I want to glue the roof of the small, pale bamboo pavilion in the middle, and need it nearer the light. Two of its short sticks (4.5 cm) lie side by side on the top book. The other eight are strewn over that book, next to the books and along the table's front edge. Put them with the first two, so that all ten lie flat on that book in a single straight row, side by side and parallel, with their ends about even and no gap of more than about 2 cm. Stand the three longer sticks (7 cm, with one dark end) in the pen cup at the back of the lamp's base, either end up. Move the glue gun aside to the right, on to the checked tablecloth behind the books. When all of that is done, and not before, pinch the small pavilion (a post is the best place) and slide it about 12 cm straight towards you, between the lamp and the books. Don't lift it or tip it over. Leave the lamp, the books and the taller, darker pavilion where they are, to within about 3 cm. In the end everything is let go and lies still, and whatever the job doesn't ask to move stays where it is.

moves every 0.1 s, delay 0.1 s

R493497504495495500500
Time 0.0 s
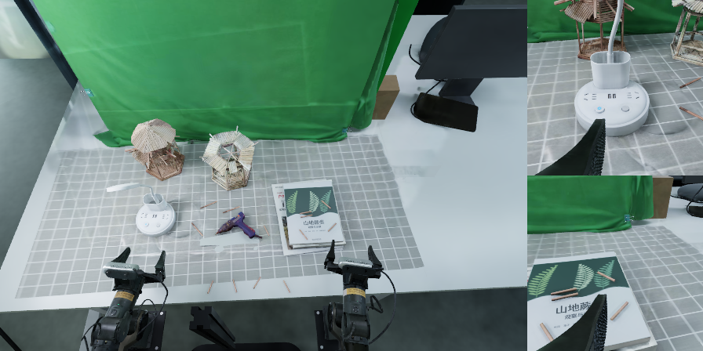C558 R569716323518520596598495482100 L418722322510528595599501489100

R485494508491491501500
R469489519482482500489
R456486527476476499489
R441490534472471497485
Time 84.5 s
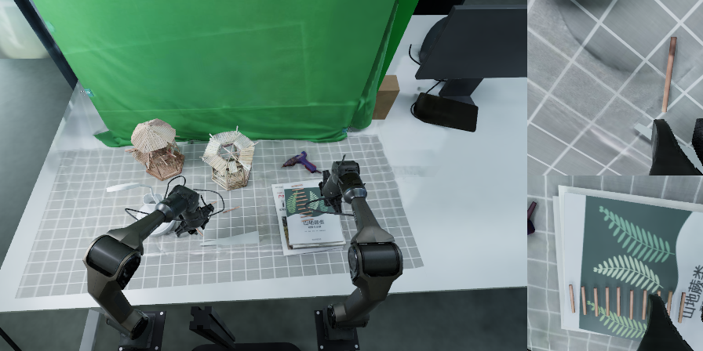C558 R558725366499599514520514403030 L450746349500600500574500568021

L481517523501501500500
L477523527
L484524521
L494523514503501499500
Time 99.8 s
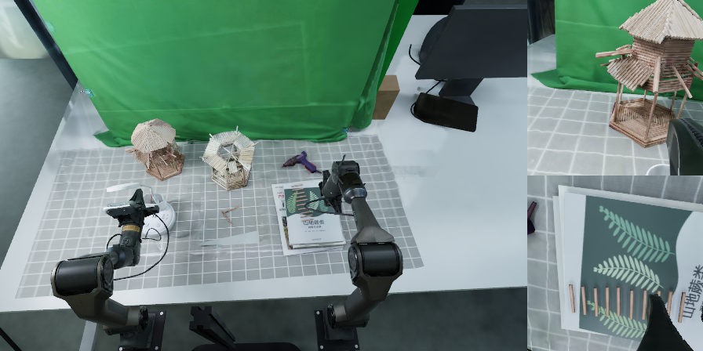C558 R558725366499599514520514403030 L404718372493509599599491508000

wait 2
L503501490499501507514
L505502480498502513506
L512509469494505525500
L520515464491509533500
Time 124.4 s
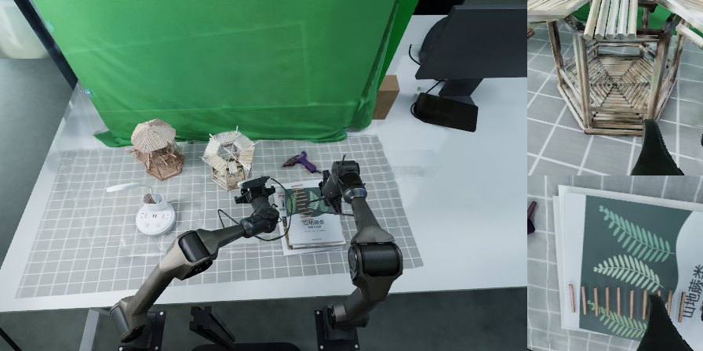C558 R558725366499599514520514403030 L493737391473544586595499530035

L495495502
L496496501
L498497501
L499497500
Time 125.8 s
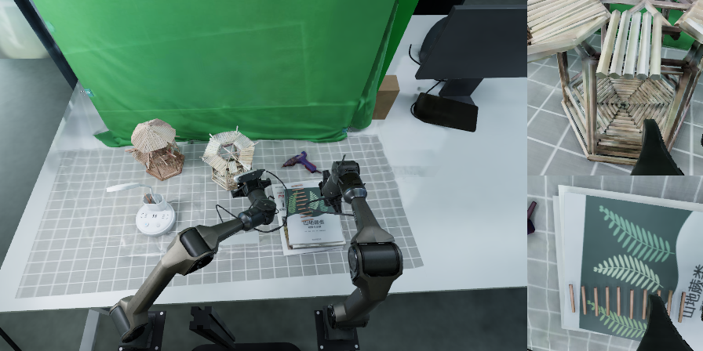C558 R558725366499599514520514403030 L488737398468542585593498536034

L499512514
L502510507
L503508502
L504507501
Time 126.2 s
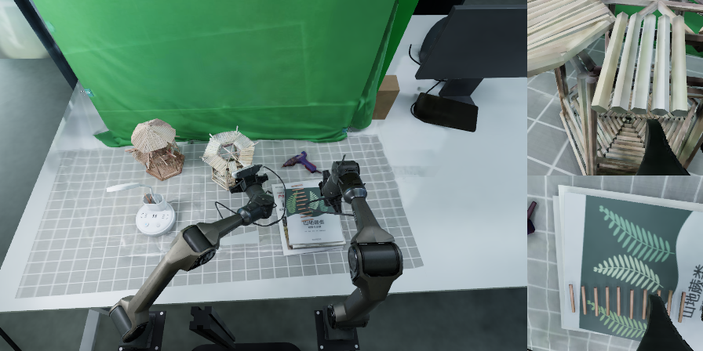C558 R558725366499599514520514403030 L486738403465541584592499539031

L505507500
L505508500
L504507500
L503505500
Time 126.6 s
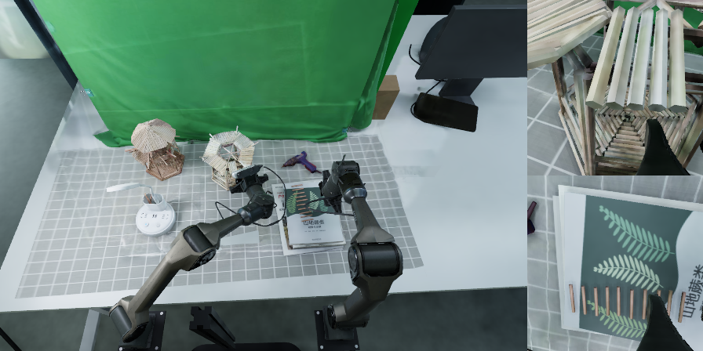C558 R558725366499599514520514403030 L486739403465541584592499538031

L503502500
hold
hold
hold
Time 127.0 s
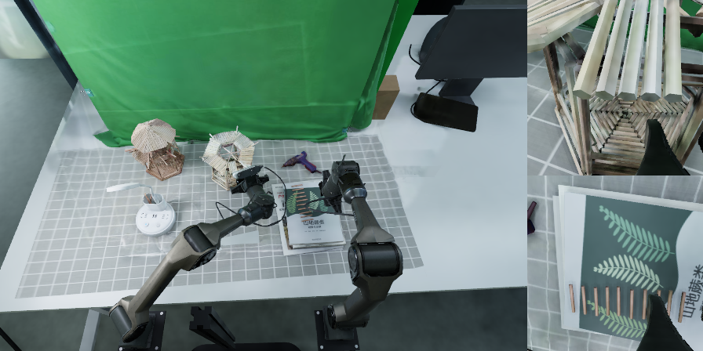C558 R558725366499599514520514403030 L487740403466542584593499538031

hold
L500500500500500500495
L499500500500500500495
L500500500500500500490
L500500500500500500490
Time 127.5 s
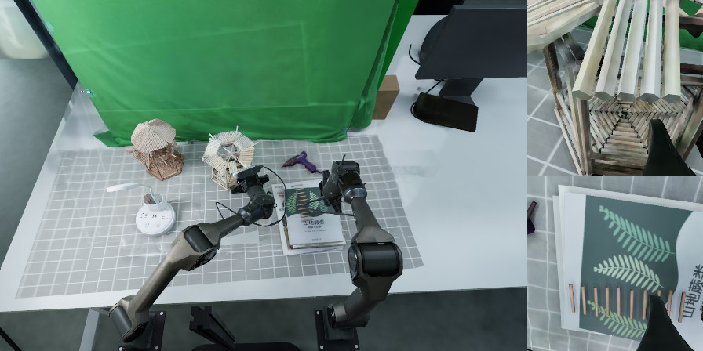C558 R558725366499599514520514403030 L487740403466542584593499538025

L500500500500500500490
L499500500500500500491
L500500500500500500492
L500500500500500500494
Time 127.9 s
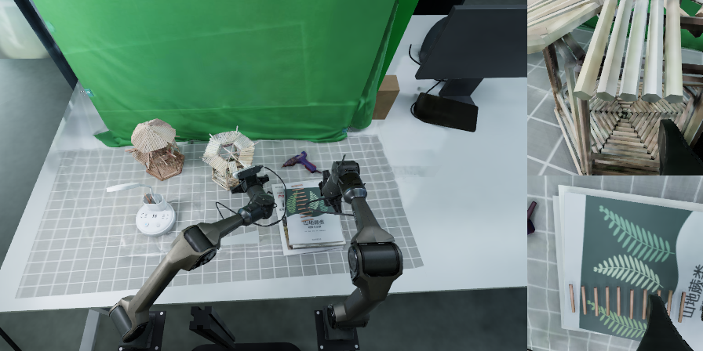C558 R558725366499599514520514403030 L487740403466542584593499538011

L500500499500500500495
L500500500500500500495
L500500500500500500495
L499501492500500500505
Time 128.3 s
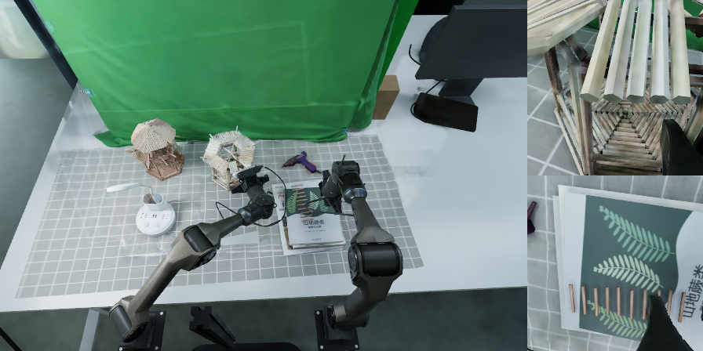C558 R558725366499599514520514403030 L487740403466542584593499538009

L500501484
L499502474
L500502467
L501501464
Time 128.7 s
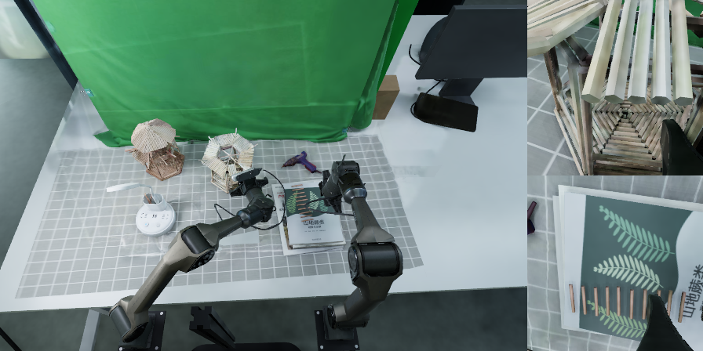C558 R558725366499599514520514403030 L486740399467543584593498537009

L500501463
L500502462
L499501462
L500501462498499503500
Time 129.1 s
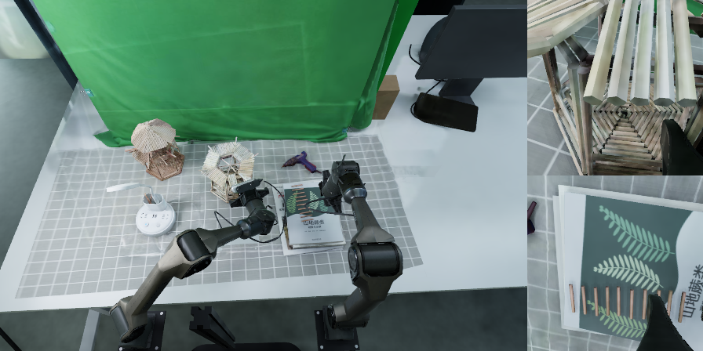C558 R558725366499599514520514403030 L487741387467543584593498537009

L499501473498499502500
L498501484
L497500492
L496500495
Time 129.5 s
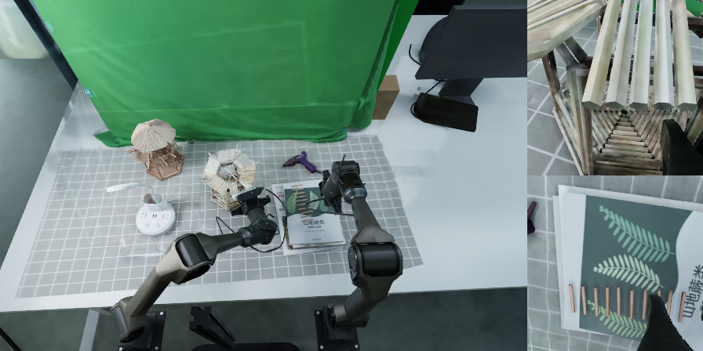C558 R558725366499599514520514403030 L488741382467544584593499537009

L497500495
L497500495
L497500496
L497500497
L497500498
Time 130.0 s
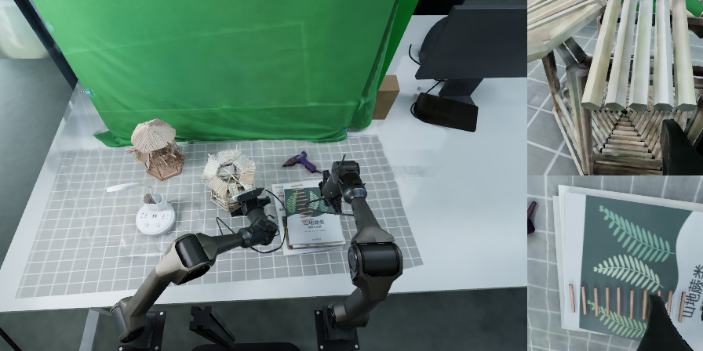C558 R558725366499599514520514403030 L488741381467544584593500537009

L498499499
L498499500
L498499500
L498499500
L498499500
L498499500
L498499500
L498499500
L498499500
L498500495499499500500
L498500491498499500500
L498500486496499499500
L498500483495500499500
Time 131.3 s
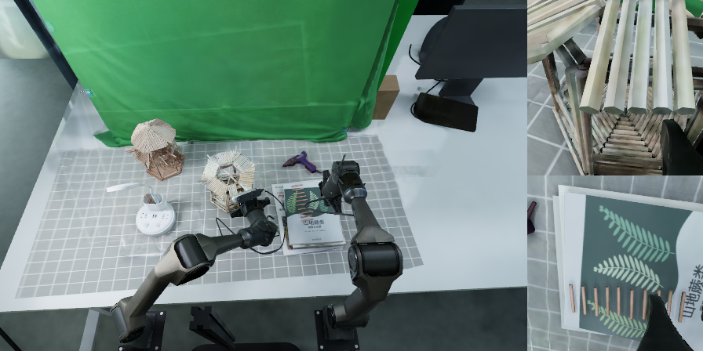C558 R558725366499599514520514403030 L487741379467545583593500538009

L498501483495500499500
L499501484496500499500
L501501490497500499500
L501500495
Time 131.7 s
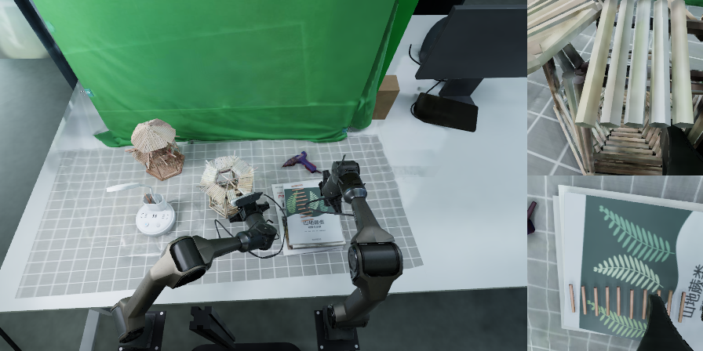C558 R558725366499599514520514403030 L487741374467550580593501538009

L501500498
hold
hold
hold
L501500499500500499518
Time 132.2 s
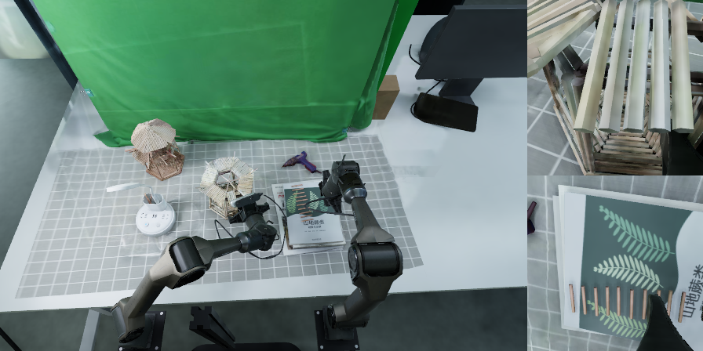C558 R558725366499599514520514403030 L487741373467551580592501538009

L501500499500500499518
L501499500501500499512
L501498502
L501497502
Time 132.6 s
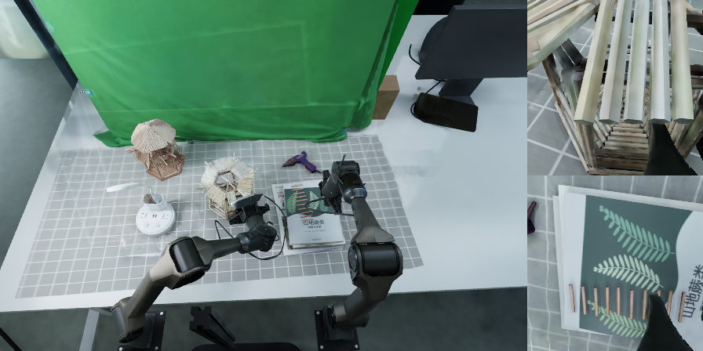C558 R558725366499599514520514403030 L487742372467551579592502538026

L501498502
L501498502
L503494495498501498500
L506490487495502497500
L510486477490505496510
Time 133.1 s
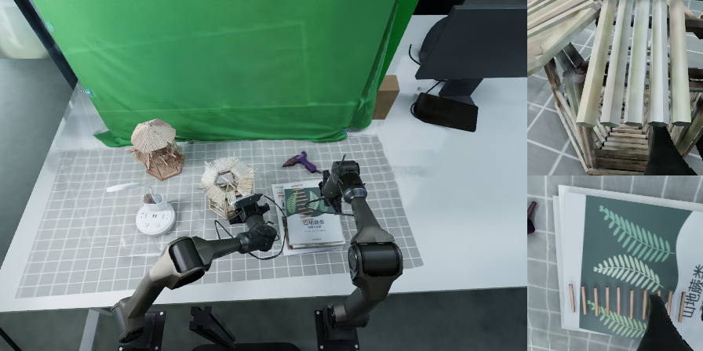C558 R558725366499599514520514403030 L487740372467552579592501538026

L512485470485507495510
L512488471485508496510
L513491475486508496505
L511498484491506497500
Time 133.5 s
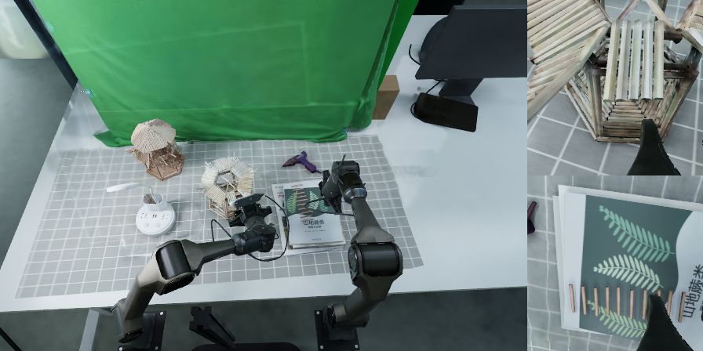C558 R558725366499599514520514403030 L489734364473562573594501534038

L509502492494504497500
L508503497497503497500
L508503499498503497500
L508502500499503497500
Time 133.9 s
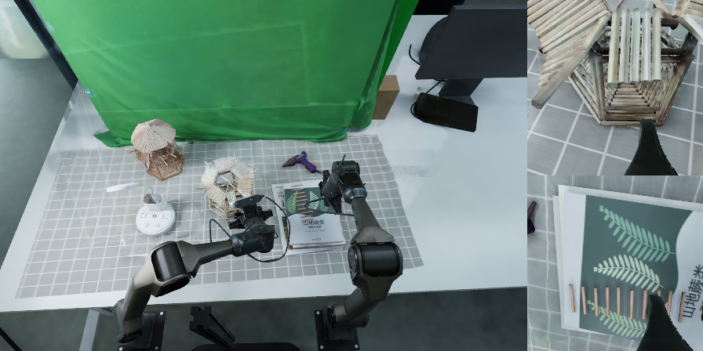C558 R558725366499599514520514403030 L490733361474566570595502532039

L508502500499503497500
L508502500499503497500
L507502500499503498500
L505501500
L503501500
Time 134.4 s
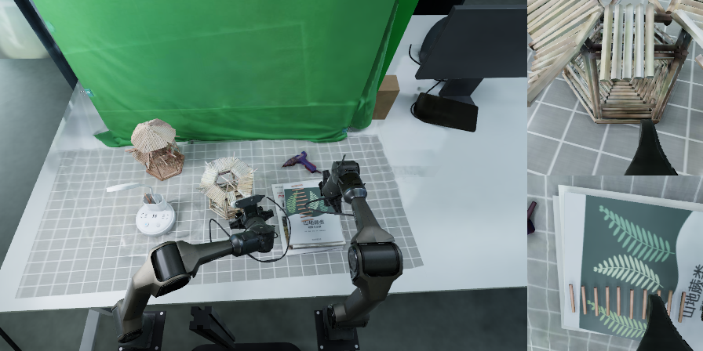C558 R558725366499599514520514403030 L491734361477567570595501531039

hold
hold
hold
hold
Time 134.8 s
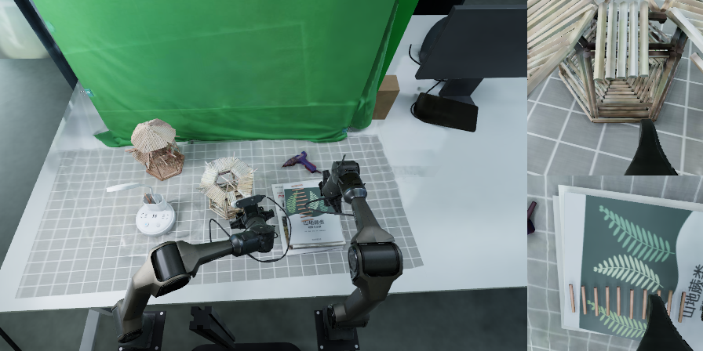C558 R558725366499599514520514403030 L492734361478567570595501530039

hold
hold
hold
hold
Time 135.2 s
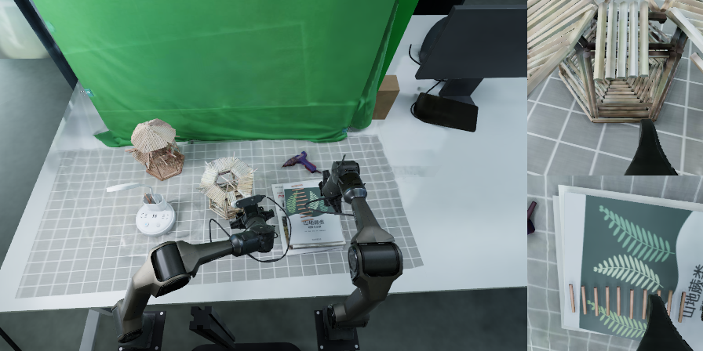C558 R558725366499599514520514403030 L492734361478567570595501530039

hold
hold
hold
hold
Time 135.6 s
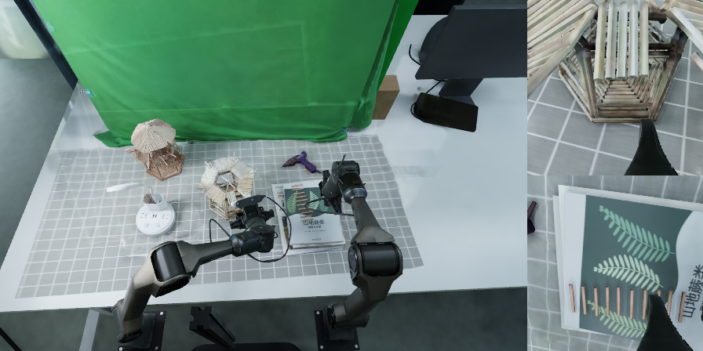C558 R558725366499599514520514403030 L492734361478567570595501530039

hold
hold
hold
hold
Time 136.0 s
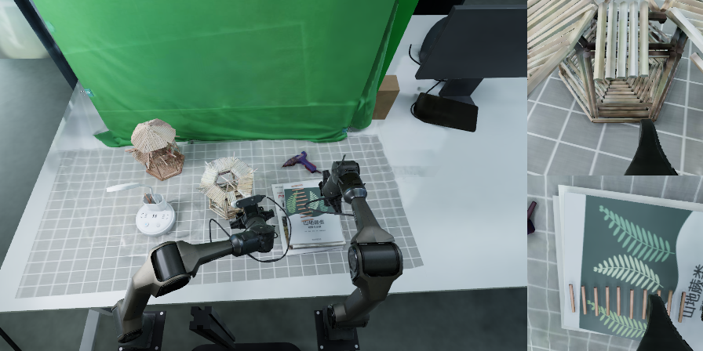C558 R558725366499599514520514403030 L492734361478567570595501530039

done
